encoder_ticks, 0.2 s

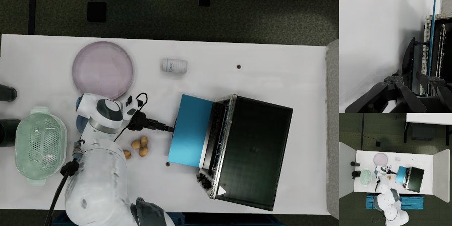R joints 20 51 4 -102 -44 103 67, 470 -7 27, -21 -82 -54, -8 -53 84, 36. Camera 504 28 935, 4 -2 -100, 2 -100 3
2272,2631,2090,890,1544,3225,2810,36

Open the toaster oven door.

2296,2640,2080,913,1530,3191,2827,36
